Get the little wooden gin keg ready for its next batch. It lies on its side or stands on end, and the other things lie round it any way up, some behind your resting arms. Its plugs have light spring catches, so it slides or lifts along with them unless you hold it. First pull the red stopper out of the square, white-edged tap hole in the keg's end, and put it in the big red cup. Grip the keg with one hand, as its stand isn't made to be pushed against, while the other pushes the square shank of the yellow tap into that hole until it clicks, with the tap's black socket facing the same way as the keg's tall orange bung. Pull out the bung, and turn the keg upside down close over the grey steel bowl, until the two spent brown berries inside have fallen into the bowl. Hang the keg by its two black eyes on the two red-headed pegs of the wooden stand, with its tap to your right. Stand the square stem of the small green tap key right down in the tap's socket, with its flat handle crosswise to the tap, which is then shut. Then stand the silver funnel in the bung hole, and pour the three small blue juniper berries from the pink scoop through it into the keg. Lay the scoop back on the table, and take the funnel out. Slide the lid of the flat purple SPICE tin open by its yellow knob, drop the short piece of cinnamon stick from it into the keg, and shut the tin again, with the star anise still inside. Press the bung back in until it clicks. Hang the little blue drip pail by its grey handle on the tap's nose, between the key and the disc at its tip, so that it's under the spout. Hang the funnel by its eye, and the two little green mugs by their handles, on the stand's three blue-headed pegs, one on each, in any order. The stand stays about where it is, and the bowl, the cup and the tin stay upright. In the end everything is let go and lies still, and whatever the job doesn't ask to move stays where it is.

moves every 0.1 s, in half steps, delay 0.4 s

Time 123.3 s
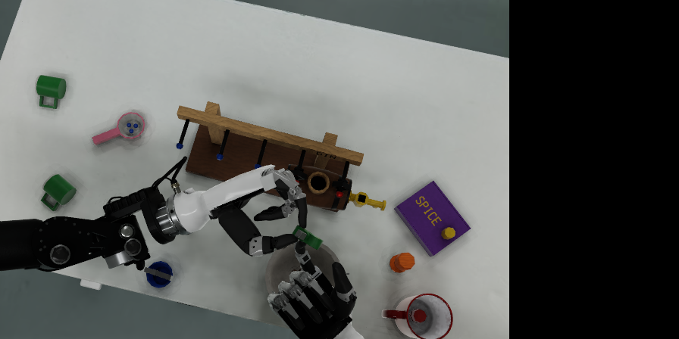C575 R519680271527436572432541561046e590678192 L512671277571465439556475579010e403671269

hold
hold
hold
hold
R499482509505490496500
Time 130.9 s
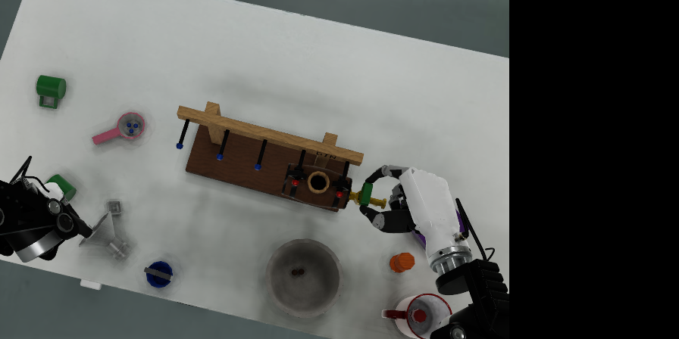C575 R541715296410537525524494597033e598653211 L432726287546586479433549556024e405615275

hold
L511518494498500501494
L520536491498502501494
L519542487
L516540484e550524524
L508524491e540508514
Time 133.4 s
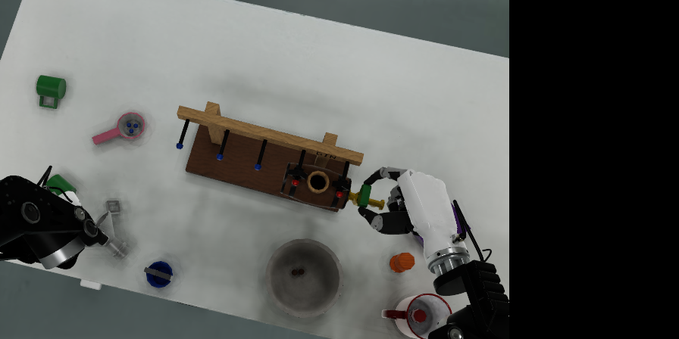C575 R541718296410537525525495597038e598655210 L437731285546586477434550556000e413618279

R540478493e514488466 L534460508519548473500
R535486491 L540456508522552472500
R517492494 L550450511526552470500
R506496500 L554448510526552470500
L561446512527552474500
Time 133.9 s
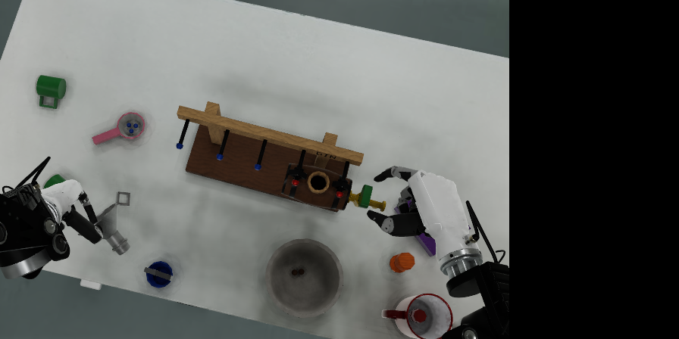C575 R545715295410537524524494597044e599654207 L440721287549583473459550576000e411607273

L568444514530552476500
L572444514532552477500e477502488
L573444516533552479500e479508494
L575448516534550481500
L580450514537550484500
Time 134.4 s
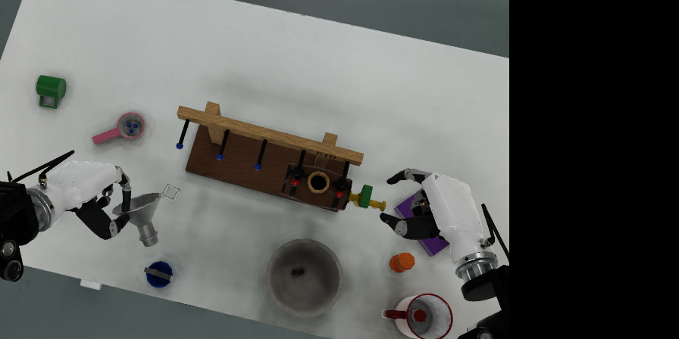C575 R549714294410537524524494597044e600653204 L455708289554577465515532594000e404603267

L586456512539552490500
L588460513539552491500e521514520
L590464513541550495500e521520525
L581476518541544497500
L588482513544546498500
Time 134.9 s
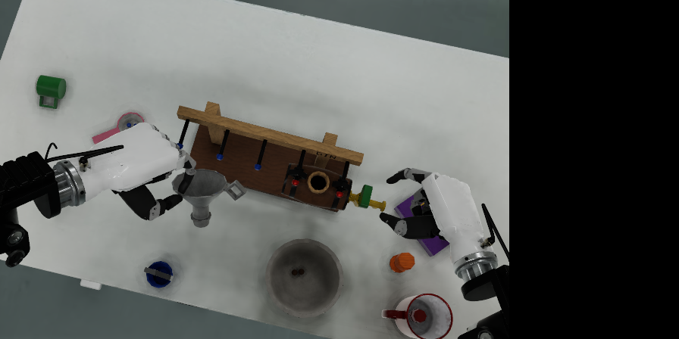C575 R548714294410537524524494597044e600653204 L477693294550580466562494578000e405603267

L594490511546548498500e557526532
L590508511544546498500e550544536
L573530518539536498500
L558546510530530495500
L545558502520524496500
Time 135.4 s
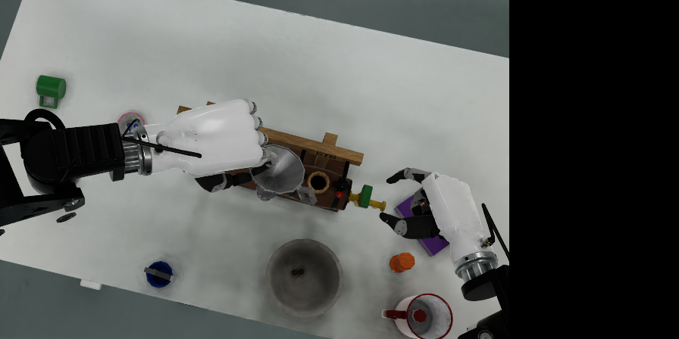C575 R548714294410536524524494597045e600652204 L502682297541589480588466532000e416607274

L521558500508512499500e504570524
L508548498e485562518
L490536508496496499500
L496514501
hold
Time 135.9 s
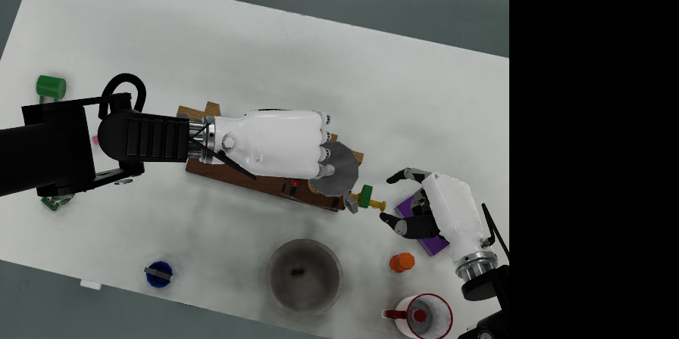C575 R548714294410536524524494597045e600652204 L518689300541591496591459493000e428618281

hold
hold
L500506500496500499500
L500512500494500500500
L500514500
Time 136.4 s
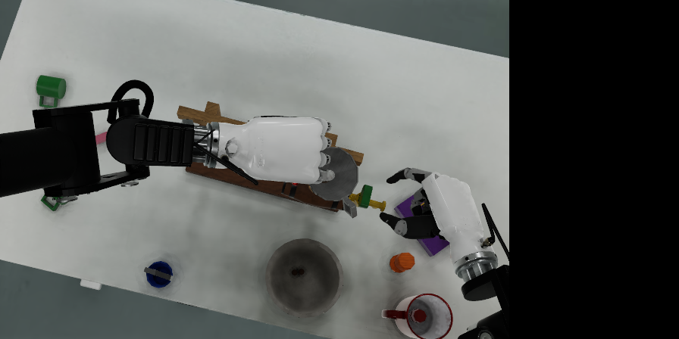C575 R548714294410536524524494597045e600652204 L518694301541591496591459493000e426625283

L501514497e480534504
L503508497e474538504
L492516502496498499500
L498512501
L502506499499500496500
L497506499497500490500e475542500
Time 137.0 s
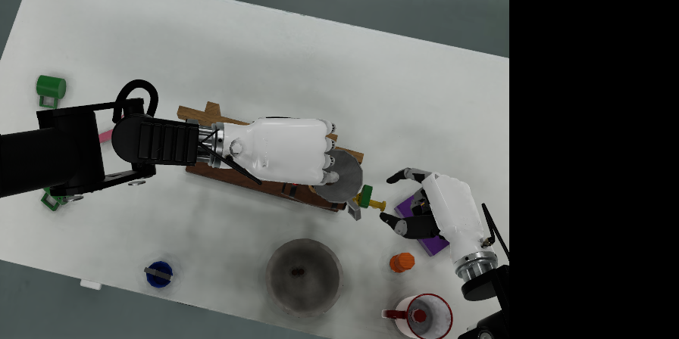C575 R548714294410536524524494597045e600652204 L519696300542591494590458493000e425629284

L494508500493500485500e466558499
L482520504491498486500
L484518503493500485500
L488514502494500487500
L490516503495498491500e478552490
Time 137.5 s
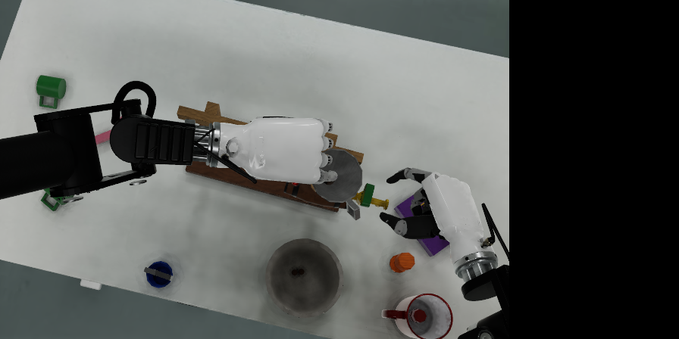C575 R548714294410536524524494597045e600652204 L519696301547588492588452493000e421636284

L492516501495500491500e477556487
L485524501493498492500
L491516499
L498508501
hold
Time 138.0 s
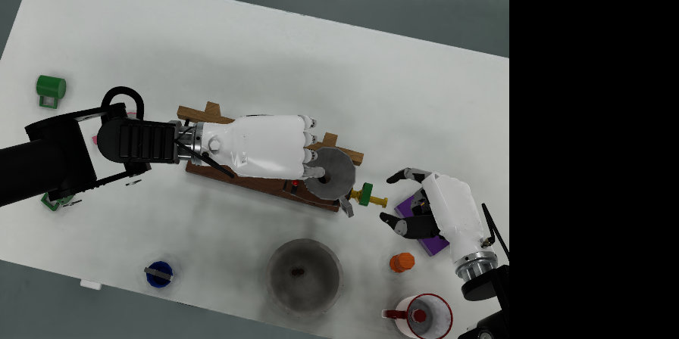C575 R548714294410536524524494597045e600652204 L517698302557581489581442495000e416647283

hold
hold
hold
L499502498500500500530
L499502498500500500530
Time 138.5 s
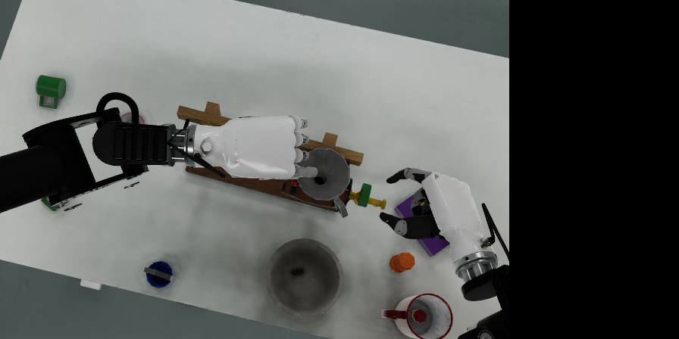C575 R548714294410536524524494597045e600652204 L516701302560579488580439497000e415652282

L499500498500500500518
L500498500500500500505
hold
hold
hold
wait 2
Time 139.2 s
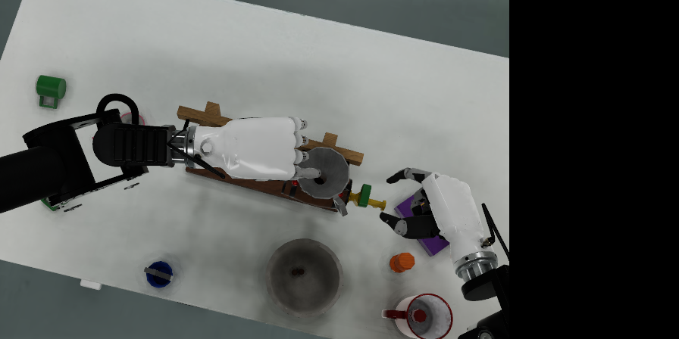C575 R548714294410536524524494597045e600652204 L515701302560579487580440497023e414652281

L490484501
L478470503
L470464510497498499500
L466466513e455502485
L447474524489486504500e438506476
L419496530474476511500
L397496544470466510500
L383494555470460510500
L374510560468456512500
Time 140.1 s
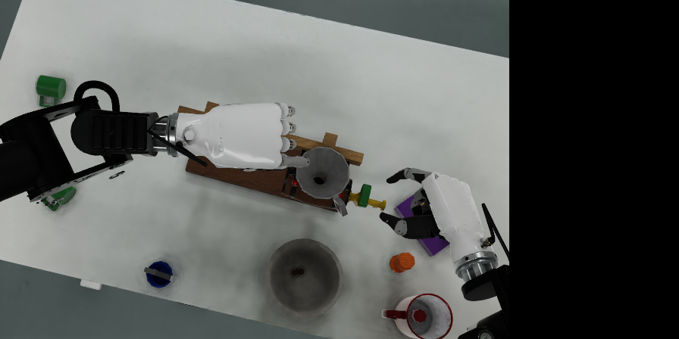C575 R548714294410536524524494597045e600652204 L510692304560579487579439499023e407648279

L377522561468456512500e441488454
L385544554470458512500e456500462
L390564549468460512500
L404568542472466511500
L418568537477468512500
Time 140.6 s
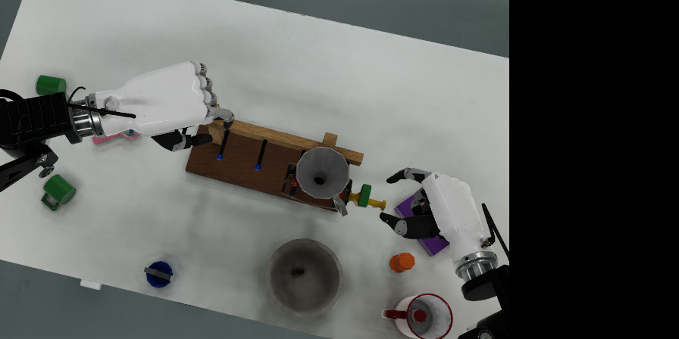C575 R548714294410536524524494597045e600652204 L483692316558580483578452541023e390643271

L422586532475468512500
L421598534474468511500
L432604529474470511500
L442602523476474510500
L457586516482480508500
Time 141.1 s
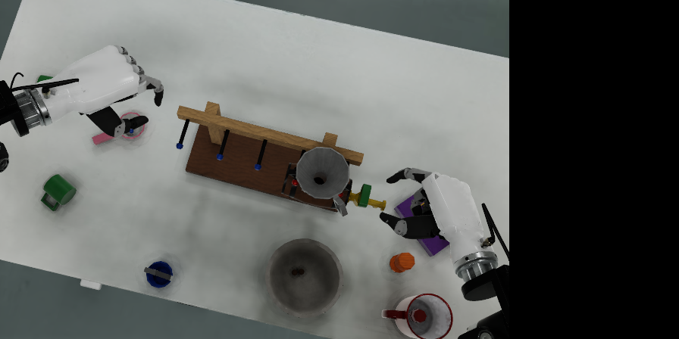C575 R548714294410536524524494597045e600652204 L458708328556581482562474574023e384645265

L468574511485484507500
L479558507489486504500
L482550504490490503500
L489530499494494502500
L499512496
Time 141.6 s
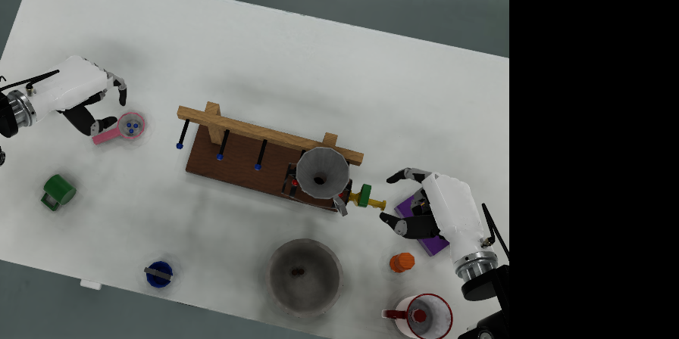C575 R548714294410536524524494597045e600652204 L442730336553582479543495590023e388653267

L501504497
hold
hold
hold
hold
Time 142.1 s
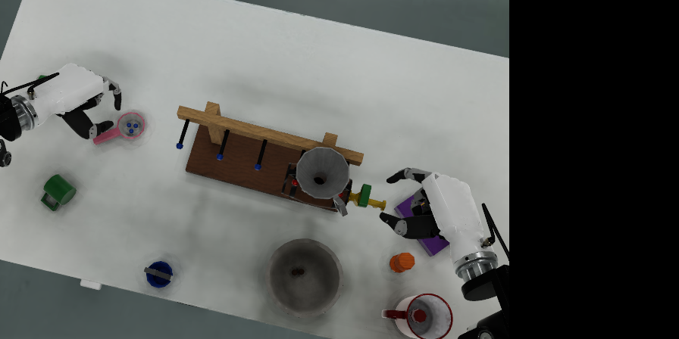C575 R548714294410536524524494597045e600652204 L439738336553582478538500593023e391658268

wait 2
L502508499500500500536
L508514498500502500536
L511516494498502501517
L511516494498502501505
L509516495
L510516492
L516524491
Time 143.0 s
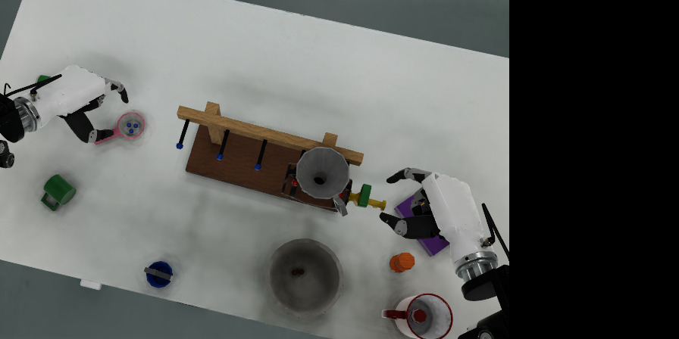C575 R548714294410536524524494597045e600652204 L440740336553582478538500593055e392659268

L520532489
L514522491
L504508494
hold
hold
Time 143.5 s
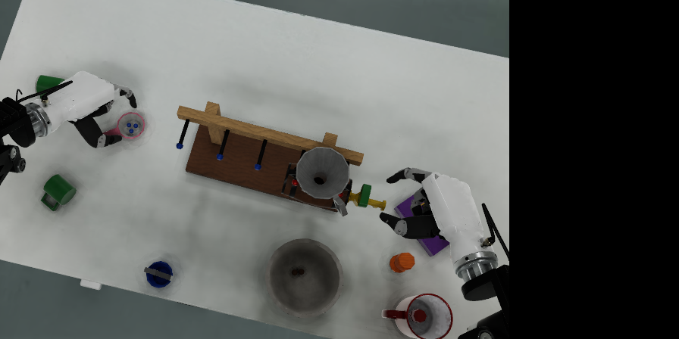C575 R548714294410536524524494597045e600652204 L443745335553582478538501593056e394662269

hold
L500500500500500500460
L500500500500500500460
L500500500500500500460
L500500500500500500460
L500500500500500500460
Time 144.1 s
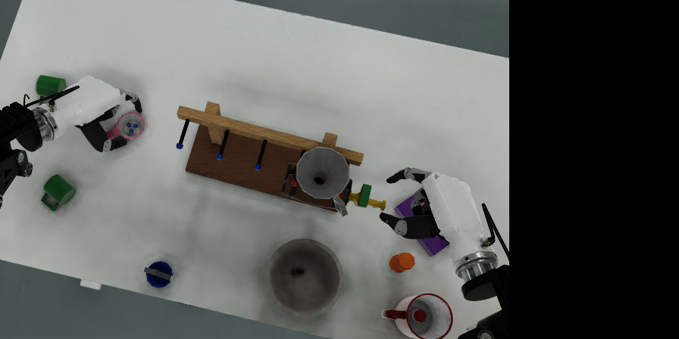C575 R548714294410536524524494597045e600652204 L444746334553582477538501592050e396664269

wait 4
L500478500
L500456500
L500426500503504501490
L503408495503506501490
L506398487503512503490
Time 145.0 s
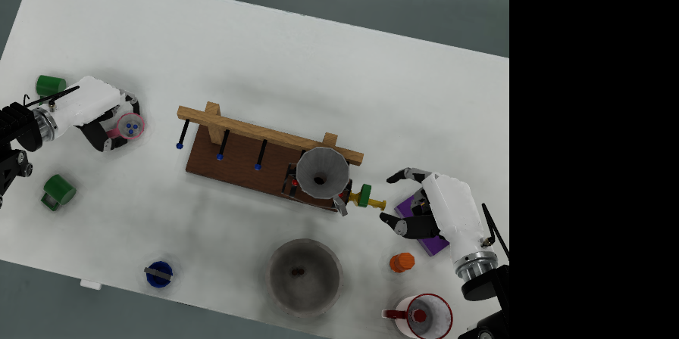C575 R548714294410536524524494597045e600652204 L444746334553582477538501592045e395663269

L509398482503516503490
L517398480505518503490
L522400476505520503490
L532402475504522501490
L537406473504524499490
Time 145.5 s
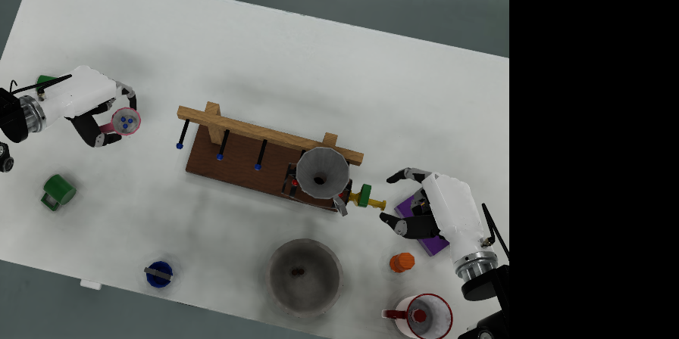C575 R548714294410536524524494597045e600652204 L446727330550582473545502589045e387649267

L551414469503526497490
L559420468501526497490
L569430467499528498490
L578438468497530497490
L591454468497530497490
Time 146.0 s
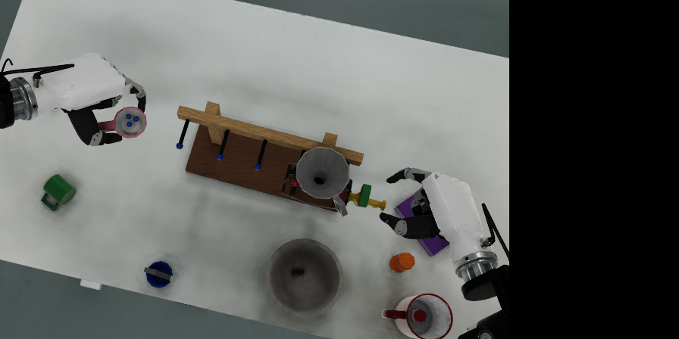C575 R548714294410536524524494597045e600652204 L454704322543583465562502579045e383637264

L597462475499528496490
L601474475504524499490
L604484479509520501490
L606494482516516505490e560514537
L608500488523510507490e564514534
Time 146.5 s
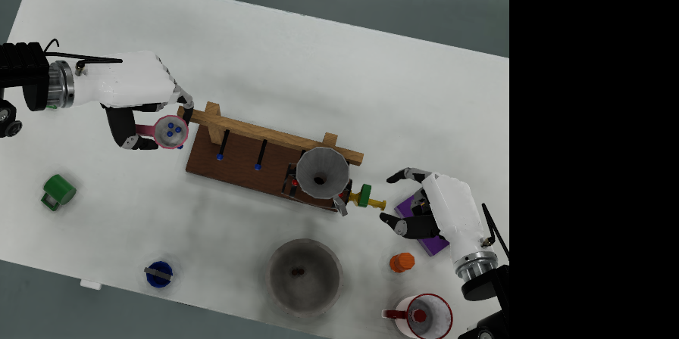C575 R548714294410536524524494597045e600652204 L472690314534581453579502561045e389633270

L604516485528506508490
L604516489532504508490
L592516491528502508490
L582514492525502505490
L565512493520502504490
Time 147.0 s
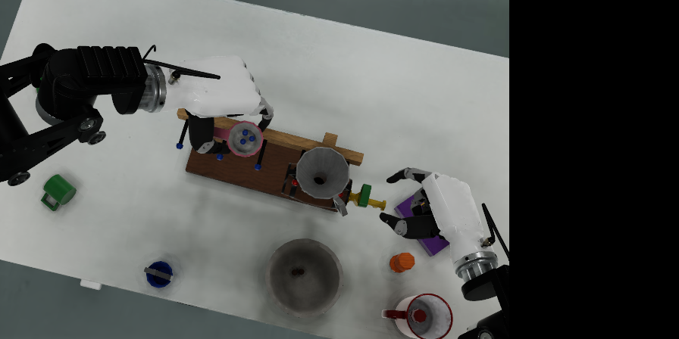C575 R548714294410536524524494597045e600652204 L497689312525589462585498552045e404635279

L553510493514502504490
L530504496507502502490
L513500496
hold
hold
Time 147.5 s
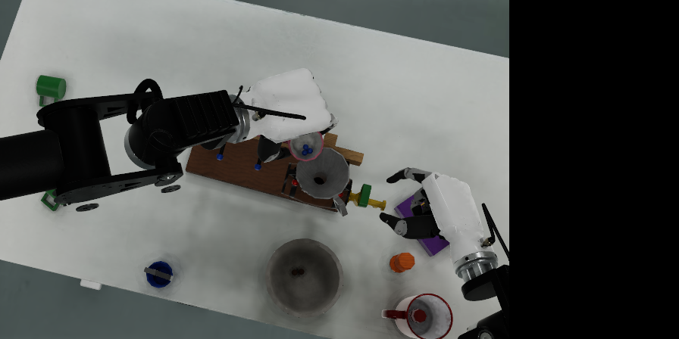C575 R548714294410536524524494597045e600652204 L517693311520597484585491551045e419637284

hold
L502498499513506508490
L502496499525512517490
L507492489534522527490
L509490489542526533490
L517488486549530526490
L518490484551534521490
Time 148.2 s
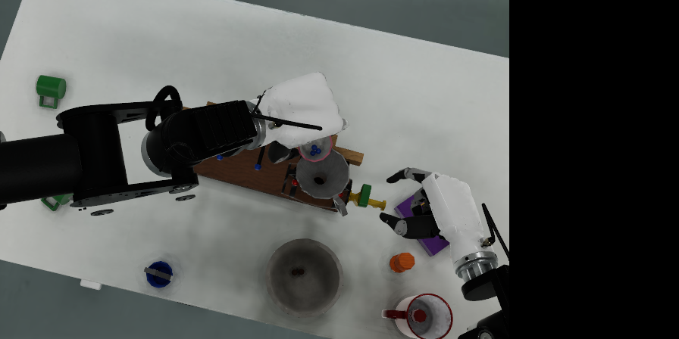C575 R548714294410536524524494597045e600652204 L519694311514599491587492548045e423636284

L515494480551536513490
L515492482551538507490
L511496482547538510490
L511496482548538512490
L508494480547534516490
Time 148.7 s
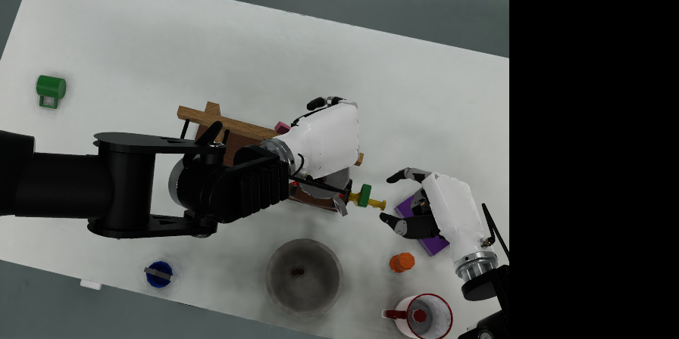C575 R548714294410536524524494597045e600652204 L521692309494594533598499522045e432628283

L506494481547530521490
L507492483540526519490
L507494483532522515490e546460479
L505496488525516511490e543462478
L512488486521514508490
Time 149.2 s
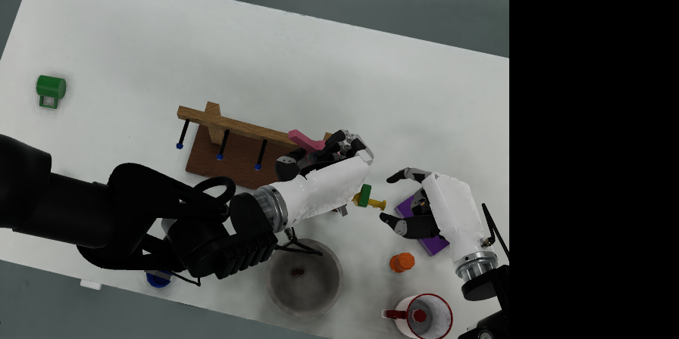C575 R548714294410536524524494597046e600652204 L522692306501569573599509490045e436623282

L506494492512508505490
L503500495
hold
hold
hold
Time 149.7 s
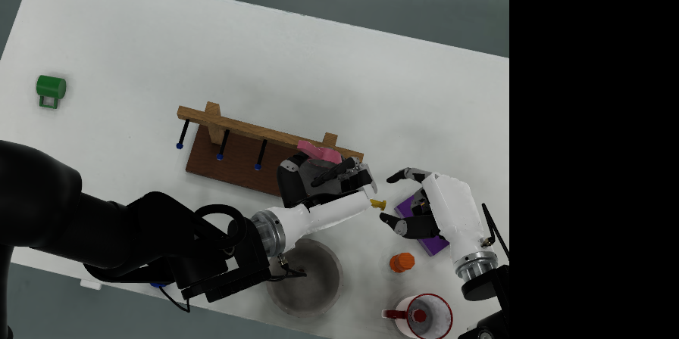C575 R548714294410536524524494597046e600652204 L523691303506549587595524479045e445616278

hold
hold
L499500503488492495490
L497502505475484489490
L494502515463476485490
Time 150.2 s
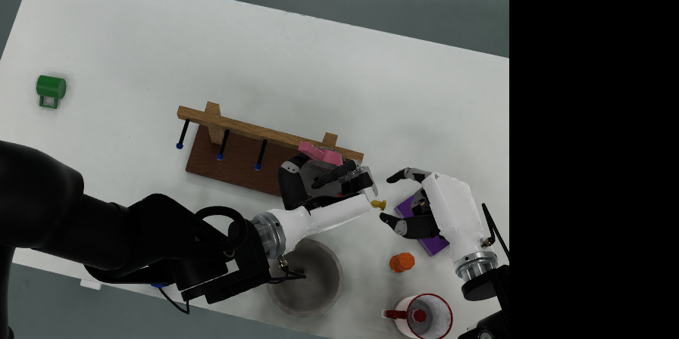C575 R548714294410536524524494597046e600652204 L523691303507548587595524479045e445616278

L493506517454470481490
L492504521451468478490
L490508520447466479490
L485508520449464485490
L485506518451464491490
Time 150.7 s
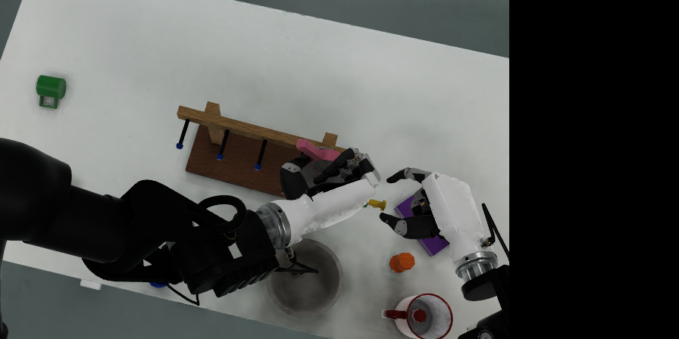C575 R548714294410536524524494597046e600652204 L524691303503562578598515485045e442617279

L488504514458468495490
L490504514465472495490
L484498507471480495490
L473492509477486495490
L453480511477490488490
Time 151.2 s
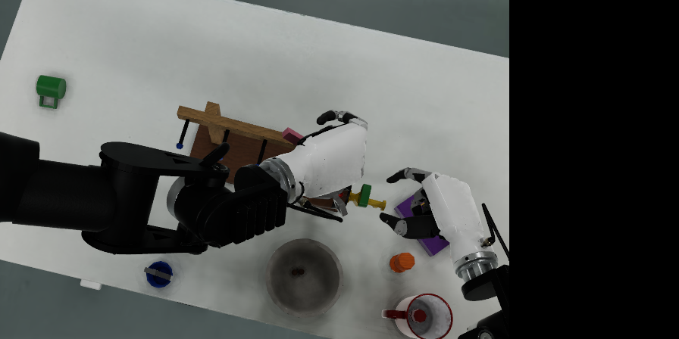C575 R548714294410536524524494597046e600652204 L522692307496591541599498513045e434623282

L434472511476490485490
L402472517472484478490
L383474521468480473490
L364494529467472471490
L359510533469468468490
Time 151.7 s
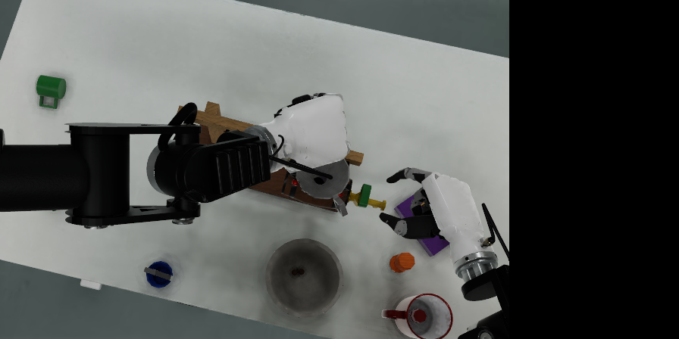C575 R548714294410536524524494597046e600652204 L515689308499599513595497530045e424624282

L359536533470466472490
L364552536473466475490
L381566535475466481490
L394574535478468484490
L413580530479472488490e477542482
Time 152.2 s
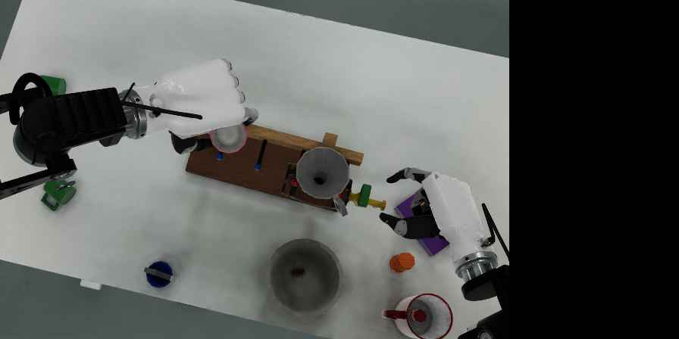C575 R548714294410536524524494597046e600652204 L490685312523597489587484547045e396626273

L423586529481472494490e489546491
L431604527479472494490
L436614529478470497490
L447618530479472500490
L461614529482476502490
